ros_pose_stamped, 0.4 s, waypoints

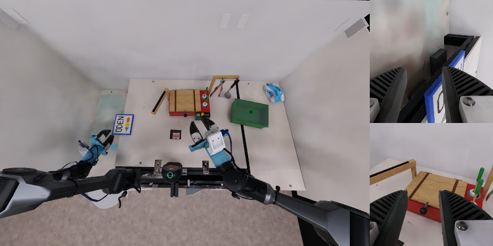R 254 -78 228, 87 41 -28, 43 -90 1, 35. L 234 448 0, 85 -7 -52, 52 -7 85, 40. Camera 115 -16 691, 28 -1 -96, 2 -100 1
right_pose: {position: {x: 0.2542, y: -0.0784, z: 0.2284}, orientation: {x: -0.779, y: -0.178, z: -0.587, w: 0.130}}
right_gripper: {position: 0.0355}
left_pose: {position: {x: 0.2343, y: 0.4478, z: 0.0003}, orientation: {x: 0.648, y: 0.583, z: 0.335, w: 0.357}}
left_gripper: {position: 0.0399}

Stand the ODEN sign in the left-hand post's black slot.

right_pose: {position: {x: 0.2541, y: -0.0783, z: 0.2285}, orientation: {x: -0.779, y: -0.179, z: -0.587, w: 0.130}}
right_gripper: {position: 0.0347}
left_pose: {position: {x: 0.2489, y: 0.4091, z: 0.0035}, orientation: {x: 0.639, y: 0.583, z: 0.341, w: 0.369}}
left_gripper: {position: 0.0397}
